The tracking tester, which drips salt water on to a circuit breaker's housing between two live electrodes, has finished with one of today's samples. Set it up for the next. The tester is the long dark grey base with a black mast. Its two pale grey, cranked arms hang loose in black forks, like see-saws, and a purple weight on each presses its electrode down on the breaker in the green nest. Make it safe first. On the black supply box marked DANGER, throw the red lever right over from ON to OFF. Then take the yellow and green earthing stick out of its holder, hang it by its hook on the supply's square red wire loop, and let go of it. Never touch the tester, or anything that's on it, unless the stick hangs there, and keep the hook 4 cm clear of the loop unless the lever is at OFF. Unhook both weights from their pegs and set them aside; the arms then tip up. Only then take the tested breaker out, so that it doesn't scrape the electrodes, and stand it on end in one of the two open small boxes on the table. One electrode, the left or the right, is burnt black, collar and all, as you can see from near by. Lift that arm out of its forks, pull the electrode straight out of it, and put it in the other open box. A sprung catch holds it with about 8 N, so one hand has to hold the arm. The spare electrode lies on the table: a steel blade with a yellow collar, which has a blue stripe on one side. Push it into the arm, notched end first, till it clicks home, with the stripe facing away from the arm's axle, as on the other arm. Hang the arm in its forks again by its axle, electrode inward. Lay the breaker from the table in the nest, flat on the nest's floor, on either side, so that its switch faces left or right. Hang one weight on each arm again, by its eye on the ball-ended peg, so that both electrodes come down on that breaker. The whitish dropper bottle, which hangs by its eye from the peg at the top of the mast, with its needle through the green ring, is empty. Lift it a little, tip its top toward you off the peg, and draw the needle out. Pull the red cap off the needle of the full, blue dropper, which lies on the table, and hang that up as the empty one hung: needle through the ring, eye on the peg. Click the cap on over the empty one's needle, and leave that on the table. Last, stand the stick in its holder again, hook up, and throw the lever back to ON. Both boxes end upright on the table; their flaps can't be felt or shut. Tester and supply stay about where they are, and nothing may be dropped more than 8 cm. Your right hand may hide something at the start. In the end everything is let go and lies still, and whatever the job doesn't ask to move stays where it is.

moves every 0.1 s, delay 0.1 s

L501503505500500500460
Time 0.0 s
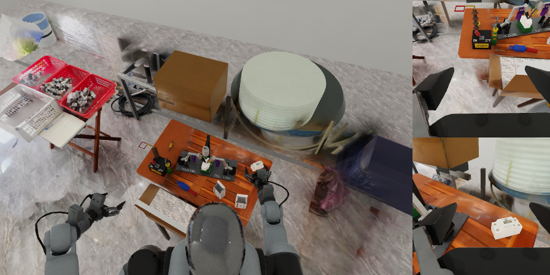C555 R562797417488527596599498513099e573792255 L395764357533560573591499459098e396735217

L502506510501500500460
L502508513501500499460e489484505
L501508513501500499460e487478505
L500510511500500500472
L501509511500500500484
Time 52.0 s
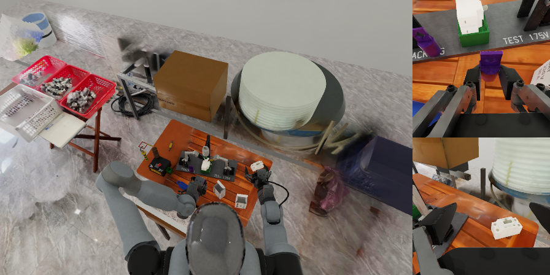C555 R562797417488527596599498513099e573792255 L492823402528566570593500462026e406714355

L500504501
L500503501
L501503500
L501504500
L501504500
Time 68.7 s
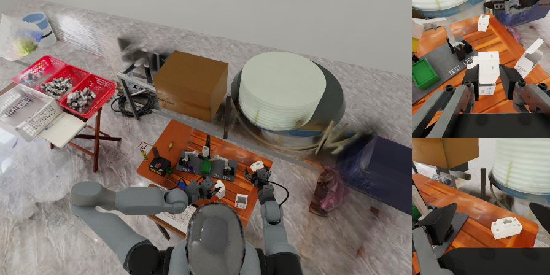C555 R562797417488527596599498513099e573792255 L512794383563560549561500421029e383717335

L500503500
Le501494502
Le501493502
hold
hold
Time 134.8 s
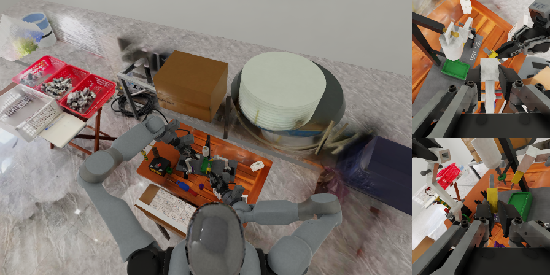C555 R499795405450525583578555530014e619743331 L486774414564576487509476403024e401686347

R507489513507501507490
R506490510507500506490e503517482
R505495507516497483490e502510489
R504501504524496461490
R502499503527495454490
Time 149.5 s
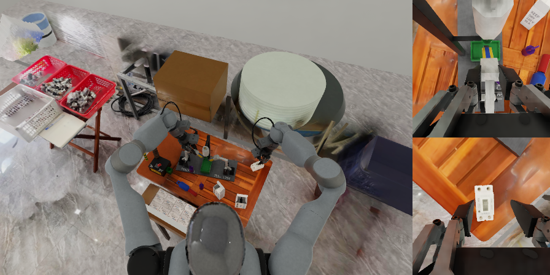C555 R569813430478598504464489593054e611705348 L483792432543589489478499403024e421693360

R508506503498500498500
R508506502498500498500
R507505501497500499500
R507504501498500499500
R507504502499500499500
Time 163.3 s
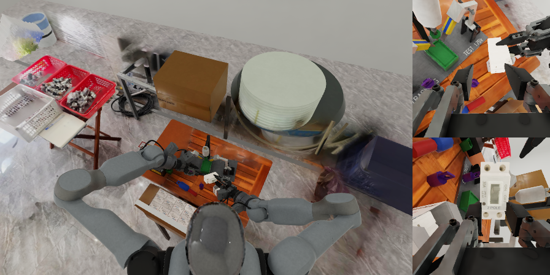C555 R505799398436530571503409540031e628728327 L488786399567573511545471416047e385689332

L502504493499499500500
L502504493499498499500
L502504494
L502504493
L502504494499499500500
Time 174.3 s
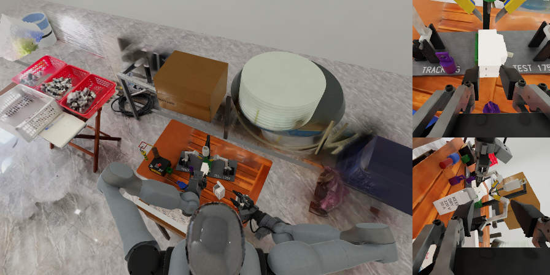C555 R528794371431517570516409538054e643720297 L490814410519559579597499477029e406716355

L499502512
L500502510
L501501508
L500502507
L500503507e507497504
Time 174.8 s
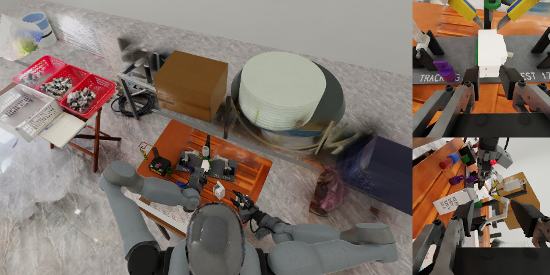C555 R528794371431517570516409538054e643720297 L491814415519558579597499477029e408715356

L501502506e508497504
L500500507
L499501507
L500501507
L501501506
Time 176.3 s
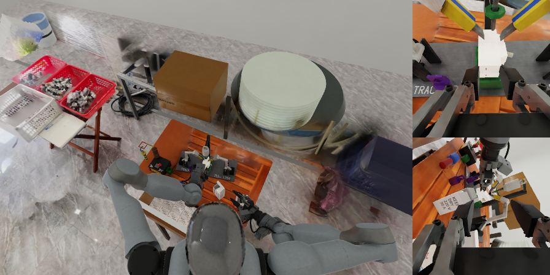C555 R528794371431517570516409538054e643720297 L492815422519558579597499477029e412714358

hold
L499503501500500501490
L498504501500499502490
L498506500
L498507500
L498506501
L498506501
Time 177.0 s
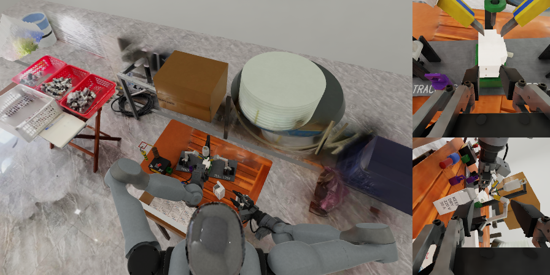C555 R528794371431517570516409538054e643720297 L492817422518559579597501478029e413714359

L499504500
L499503499e504496502
Le504495502
hold
hold
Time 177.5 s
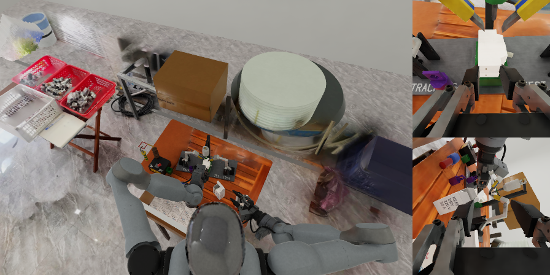C555 R528794371431517570516409538054e643720297 L492818422517559579598501478029e414714360

hold
hold
L499499501500500500514
L500499501500500500514
L499500500500500500512
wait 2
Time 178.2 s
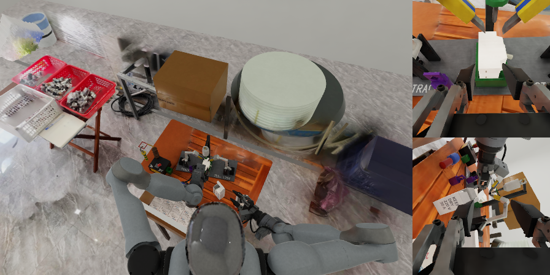C555 R528794371431517570516409538054e643720297 L492818422518559579597501478041e414714360

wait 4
L497493489
L494486478
L491490481
L489498489
L486501494499500501500
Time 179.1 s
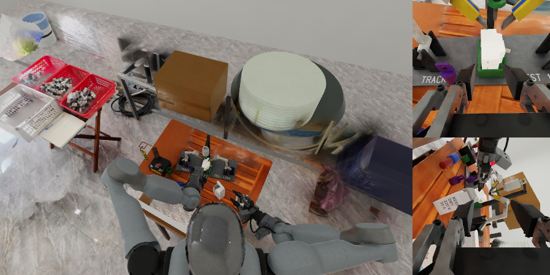C555 R528794371431517570516409538054e643720297 L490815416518559579597501478041e411711358

L487500494
L488500494499500500500e484501490
L490501495e485503491
L490502496
L490503497498501500500
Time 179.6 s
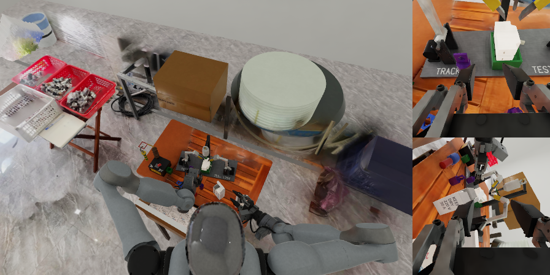C555 R528794371431517570516409538054e643720297 L482816414517560579598501478041e405711354

L486504498
L488502499
L490502498
L491502498499500500500
L492501499
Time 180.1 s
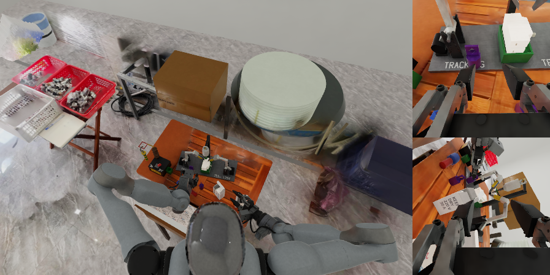C555 R528794371431517570516409538054e643720297 L477817413517561577597501477041e400710351

L495501500
L497502502
L498502504499500500500
L496503506
L496502506
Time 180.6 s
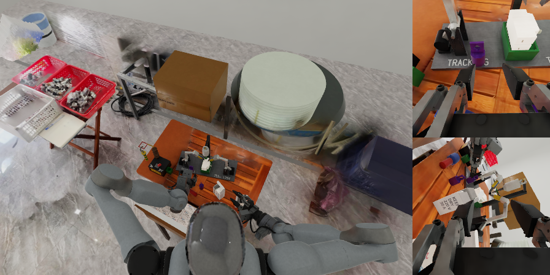C555 R528794371431517570516409538054e643720297 L475819413518562576597500477041e398710350

L497502506499499500500
L497503505
L498502505
L497503504
L497503504499500501500
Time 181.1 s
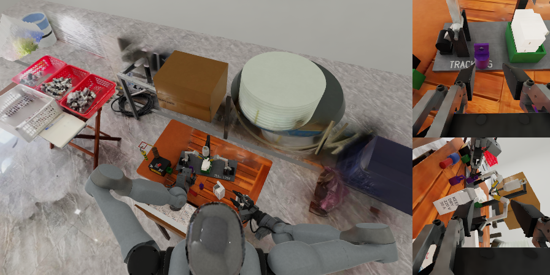C555 R528794371431517570516409538054e643720297 L474820415517563576598500478041e398710350

L496503505
L497501506
L497501506
L497502505499499500500
L497502504
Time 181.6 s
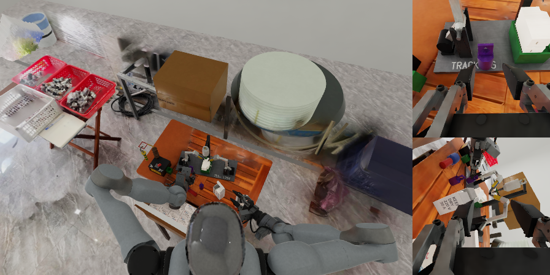C555 R528794371431517570516409538054e643720297 L472821417517564575598500478041e398711350

L499500503
hold
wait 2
L500503504
L500505506
L501505506500501500500
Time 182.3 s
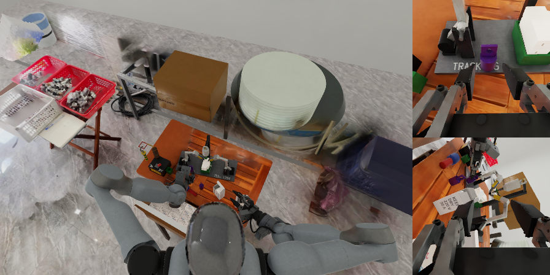C555 R528794371431517570516409538054e643720297 L471822418516565575598500479041e398711350

L502504506
L502504506
L502504505
L502504504
L502503503
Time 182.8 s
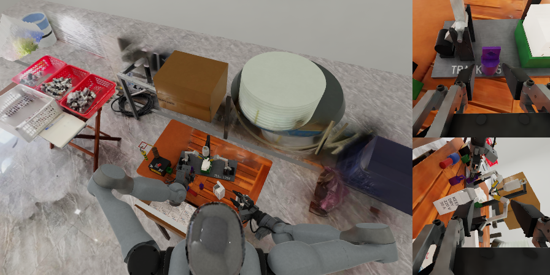C555 R528794371431517570516409538054e643720297 L472824421517565574598500478041e400712351

L502502504
L502503504
L502503504
L503503503e506497504
L503503504e507496505
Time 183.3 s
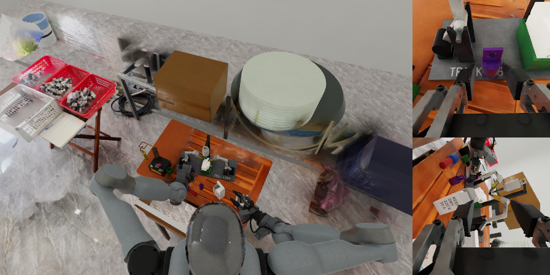C555 R528794371431517570516409538054e643720297 L472826423517565574598500478041e401713352

L502502505
L500501505
L501502504
L502503502
L502501501
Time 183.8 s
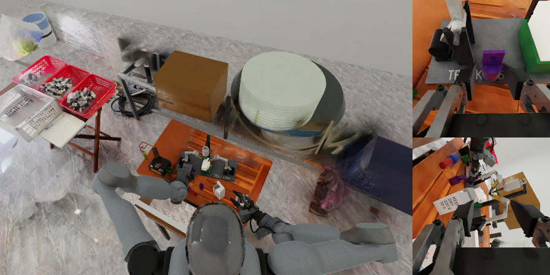C555 R528794371431517570516409538054e643720297 L472827424517565574598500478041e403713353

L502499501
L502499501500501500460
L502499501500501500460
L501499501500501500469
L500499501500500500475
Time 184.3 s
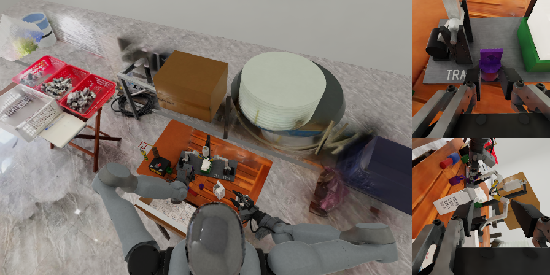C555 R528794371431517570516409538054e643720297 L473828424517565574597500477026e403713353

L500499501500500500475
L500499501500500500475
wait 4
L498481501
L496463501
L497452503
L499453500
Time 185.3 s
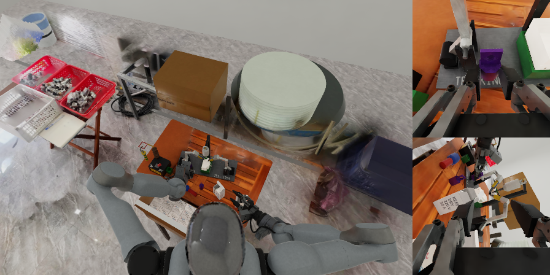C555 R528794371431517570516409538054e643720297 L471819425517565574597500477026e400708351

L502462503
L504471508
L504485505e496498496
L502494502e496503497
hold
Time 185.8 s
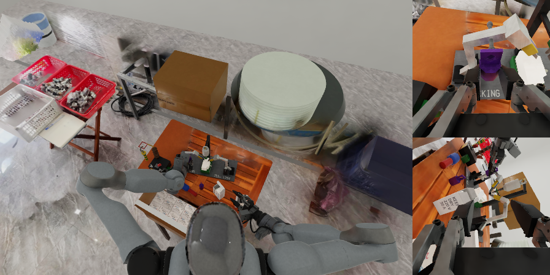C555 R528794371431517570516409538054e643720297 L471805428517565574597500477026e396699346

hold
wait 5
L500499502
L501499504501499500490
L501499504
L501500504
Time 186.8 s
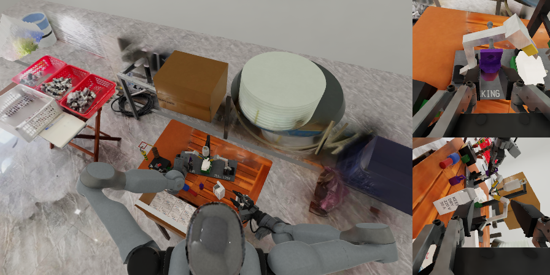C555 R528794371431517570516409538054e643720297 L472804428517565574597500478026e395700346

L501499505
L502500506
L503500505
L502500505
L502500506
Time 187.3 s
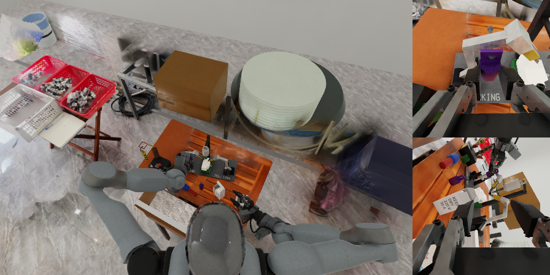C555 R528794371431517570516409538054e643720297 L472804430517565575598500478026e396700347

L502500506
L502500506
L502500505
L502500503
L501500502
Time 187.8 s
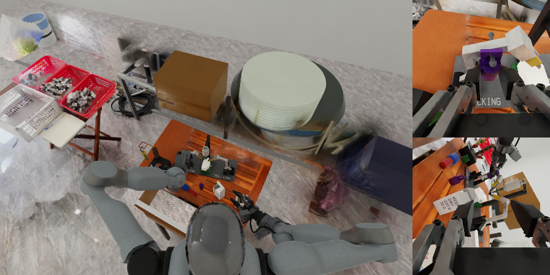C555 R528794371431517570516409538054e643720297 L472804432517564575598500478026e397701348

hold
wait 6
L502502499
L503504499
L503504499
L503502500
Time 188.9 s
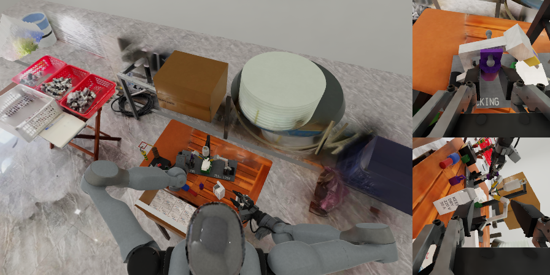C555 R528794371431517570516409538054e643720297 L474805432517565574597500477026e398701349

L503502500
L503502499
L503502500
L503502500
L503502499
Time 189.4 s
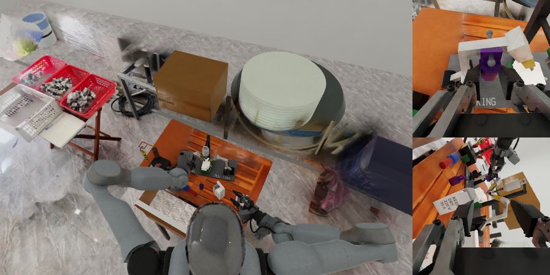C555 R528794371431517570516409538054e643720297 L476807432517565574597500477026e400702350

L503502499
L503503499
L503503500
L503502500
hold
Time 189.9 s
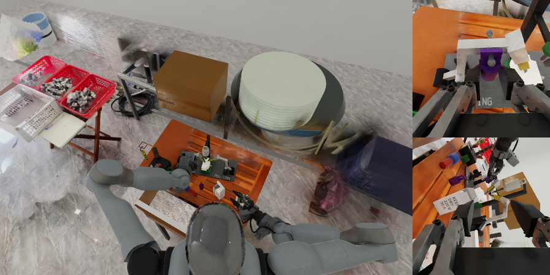C555 R528794371431517570516409538054e643720297 L478808431517565574597500477026e401703351

hold
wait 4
L500500500501500500514
L500500500501500500514
L500501499500501500511
L499502498
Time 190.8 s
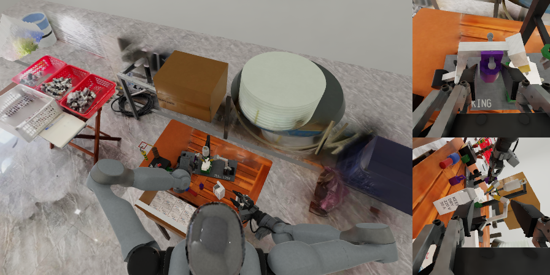C555 R528794371431517570516409538054e643720297 L478807432517564575598500478036e402703352

L499502498
L498502498
L498502499
L498502499
hold
L497493488
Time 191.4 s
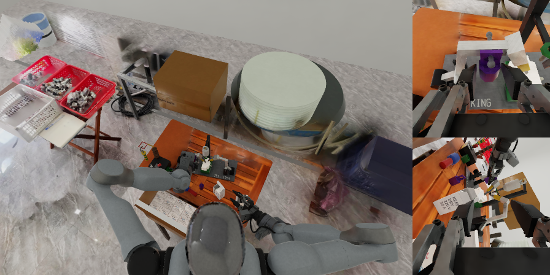C555 R528794371431517570516409538054e643720297 L478808431518564575597500477038e401703351

L494485478499501500500
L497490476498507501500
L500499481497511502500
L498504483496512502500
L499501491498507501500
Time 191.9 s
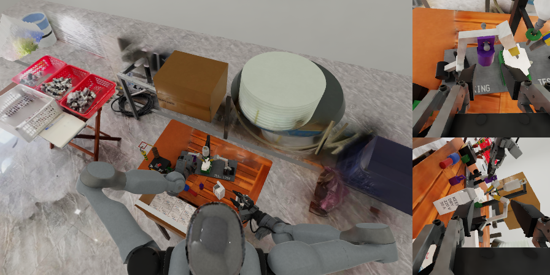C555 R528794371431517570516409538054e643720297 L477805423524566571594501467038e395699346

L498503491498507501500
L501505487498512501500
L497506487497512502500
L497506487497511502500
L498505488499512501500e489500489
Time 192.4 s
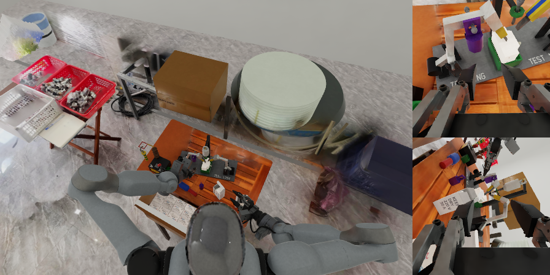C555 R528794371431517570516409538054e643720297 L477807417534570563587501451038e391696341

L496507489499512501500e489501489
L496509488498512501500
L498508489498512501500
L497507491499511500500
L497507491499512500500
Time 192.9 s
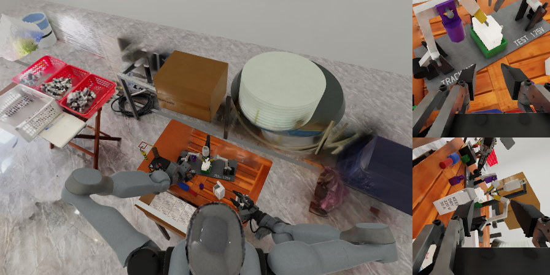C555 R528794371431517570516409538054e643720297 L477810410548572550572500430038e387695337

L497508490499512500500
L498507493500511500500
L499508492500512499500
L500510491500513499500
L499511492500511500500
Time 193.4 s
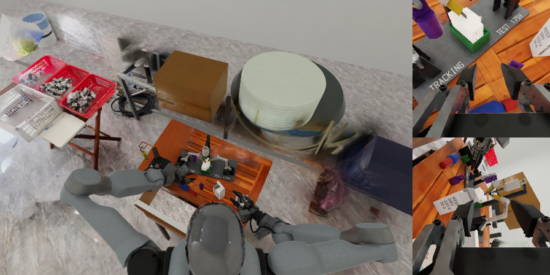C555 R528794371431517570516409538054e643720297 L478814405560571537554499416038e387696337

L501509493500510499500
L503508493501510499500e501508503
L501509494501510499500
L502506495500508498500
L501506498500507499500
